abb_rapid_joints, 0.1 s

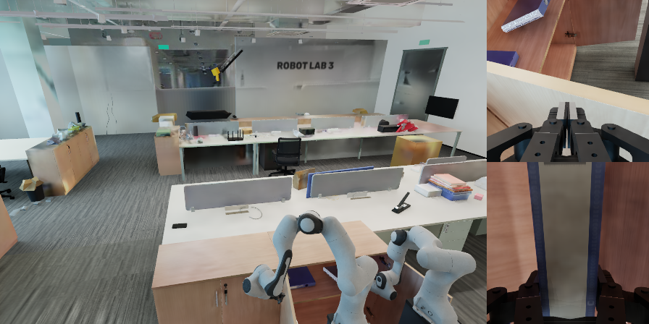R joints -20 96 10 -90 152 111 -142, 546 -234 127, 91 19 -37, -38 1 -92, 34. L joints 28 44 36 -124 -57 101 147, 252 526 439, 24 -73 -64, -97 -18 -16, 1. Camera -791 967 1750, 91 -17 -37, -19 -98 0
T_ROB_R: MoveAbsJ [-20.0,96.4,9.6,-89.7,152.1,111.4,-142.0], vmax, fine, tool0;
T_ROB_R: g_MoveTo 34.1;
T_ROB_L: MoveAbsJ [28.1,44.4,35.7,-124.3,-56.6,100.7,146.9], vmax, fine, tool0;
T_ROB_L: g_MoveTo 1.2;

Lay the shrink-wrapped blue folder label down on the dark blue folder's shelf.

T_ROB_R: MoveAbsJ [-19.5,100.0,9.8,-85.9,152.7,112.6,-142.9], vmax, fine, tool0;
T_ROB_R: g_MoveTo 5.6;
T_ROB_L: MoveAbsJ [28.0,44.2,35.7,-124.3,-56.5,100.8,146.9], vmax, fine, tool0;
T_ROB_L: g_MoveTo 0.3;
